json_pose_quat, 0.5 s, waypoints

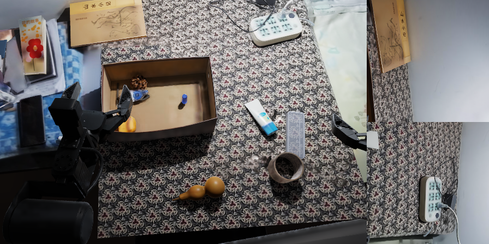R 373 -327 225, 80 22 -56, 27 -96 -1, 108. L 474 237 219, 94 -16 -31, -16 -99 3, 108. Camera 156 72 842, 31 -2 -95, -7 -100 0
{"right": {"position": [0.373, -0.327, 0.225], "rotation": [0.065, -0.876, -0.118, -0.463], "gripper": 0.108}, "left": {"position": [0.474, 0.237, 0.219], "rotation": [0.056, 0.807, -0.055, 0.586], "gripper": 0.108}}

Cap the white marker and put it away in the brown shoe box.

{"left": {"position": [0.454, 0.308, 0.215], "rotation": [0.039, 0.888, -0.101, 0.448], "gripper": 0.092}}
